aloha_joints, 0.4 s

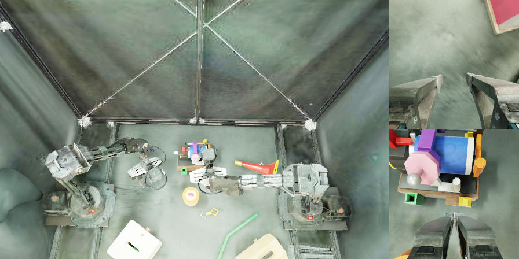R joints -5 16 10 -34 59 95, 135 -33 111, 49 12 -86, 15 -99 -6, 0. L joints 40 5 36 -26 70 102, 90 226 62, -52 -2 -85, -57 75 33, 33. Camera -229 12 1245, 45 0 -89, 2 -100 1
[0.694, 0.093, 0.632, -0.457, 1.218, 1.778, 0.64, -0.081, 0.275, 0.178, -0.595, 1.024, 1.664, 0.00]

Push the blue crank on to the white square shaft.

[0.799, 0.094, 0.568, -0.376, 1.133, 1.793, 0.65, -0.035, 0.377, 0.108, -0.737, 1.114, 1.819, 0.00]
